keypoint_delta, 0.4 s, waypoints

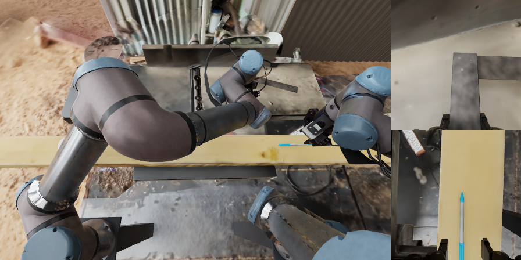R 422 627 279, 0 100 0, 4 0 -100, 44. L 224 720 583, 12 91 40, 96 0 -29, 38. Camera 752, 1 90 44, 100 -1 0

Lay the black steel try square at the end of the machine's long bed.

R501499500499500505499500496 L512504496463498513536499490
